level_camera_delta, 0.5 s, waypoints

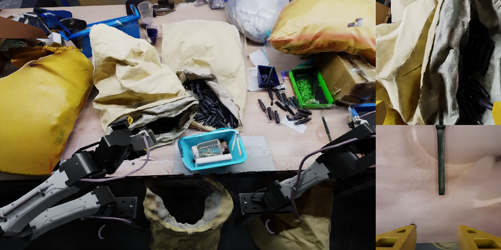R 626 829 371, -1 95 33, 100 1 -2, 31. L -191 679 365, 24 50 83, 40 73 -55, 84. Camera 926, -2 87 50, 100 2 0

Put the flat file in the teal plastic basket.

R501561515500499500515 L500500500500500500499
